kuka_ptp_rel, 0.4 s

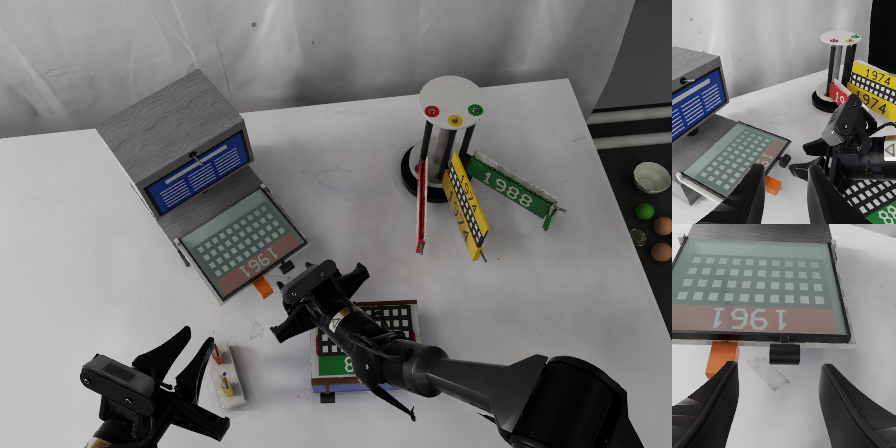R joints 52 110 -54 41 -24 -28, 358 46 117, 74 46 -48, 53 -85 0, 45. L joints -29 35 -31 -1 18 1, 213 161 301, 82 -48 -29, -51 -86 -3, 24. Camera 3 7 944, 47 -3 -88, -11 -99 -2

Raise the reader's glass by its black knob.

R: PTP_REL {A1 -0.06, A2 -0.04, A3 0.07, A4 -0.03, A5 0.02, A6 0.00}
R: GRIP(45.8)
L: GRIP(25.4)
